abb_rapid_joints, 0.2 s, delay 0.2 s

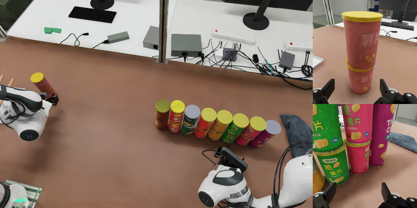R joints -57 58 69 -165 -140 77 146, 416 -475 61, 76 -46 -47, -52 -86 0, 88. L joints 60 29 -57 -153 147 117 -152, 527 580 81, 79 40 -45, 46 -89 2, 88. Camera 34 -155 1083, 49 10 -86, 20 -98 0
T_ROB_R: MoveAbsJ [-56.8,58.0,68.8,-165.4,-140.3,76.6,146.0], vmax, fine, tool0;
T_ROB_R: g_MoveTo 87.8;
T_ROB_L: MoveAbsJ [60.4,29.1,-57.1,-152.7,146.8,116.8,-151.9], vmax, fine, tool0;
T_ROB_L: g_MoveTo 88.2;

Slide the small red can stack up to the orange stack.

T_ROB_R: g_MoveTo 88.2;
T_ROB_L: MoveAbsJ [57.9,38.1,-51.6,-145.2,150.4,116.8,-146.2], vmax, fine, tool0;
T_ROB_L: g_MoveTo 88.6;
